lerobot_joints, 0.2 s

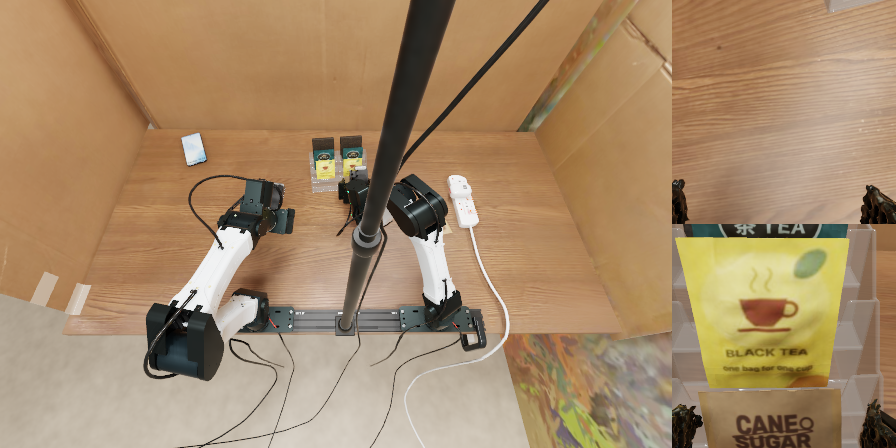R joints 32 129 54 50 28 11, 476 -39 40, 93 3 -36, 4 -100 2, 70. L joints -11 57 40 -37 -1 -1, 266 203 152, 57 -10 -82, -18 -98 0, 76. Camera -170 41 899, 48 -1 -88, -1 -100 1
{"right_j1.pos": 32.5, "right_j2.pos": 128.6, "right_j3.pos": 54.3, "right_j4.pos": 50.5, "right_j5.pos": 28.4, "right_j6.pos": 10.6, "right_grip.pos": 81, "left_j1.pos": -10.9, "left_j2.pos": 57.3, "left_j3.pos": 39.5, "left_j4.pos": -37.0, "left_j5.pos": -1.1, "left_j6.pos": -0.6, "left_grip.pos": 89}

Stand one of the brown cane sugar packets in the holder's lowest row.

{"right_j1.pos": 33.7, "right_j2.pos": 119.6, "right_j3.pos": 47.1, "right_j4.pos": 47.4, "right_j5.pos": 29.0, "right_j6.pos": 12.2, "right_grip.pos": 35, "left_j1.pos": -10.9, "left_j2.pos": 57.3, "left_j3.pos": 39.5, "left_j4.pos": -37.0, "left_j5.pos": -1.1, "left_j6.pos": -0.6, "left_grip.pos": 89}
